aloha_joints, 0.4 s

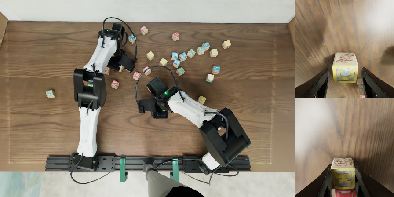R joints 37 102 58 -38 -11 -53, 238 -27 28, -2 22 -97, 100 1 -1, 30. L joints -11 144 125 -72 -1 100, 476 162 27, -1 3 -100, -93 36 2, 49. Camera 29 18 909, 30 -1 -95, 1 -100 1
[-0.197, 2.506, 2.187, -1.261, -0.018, 1.750, 0.48, 0.643, 1.772, 1.007, -0.671, -0.197, -0.918, 0.29]

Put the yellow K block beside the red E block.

[-0.200, 2.511, 2.184, -1.260, -0.015, 1.771, 0.49, 0.634, 1.776, 1.004, -0.668, -0.193, -0.912, 0.18]
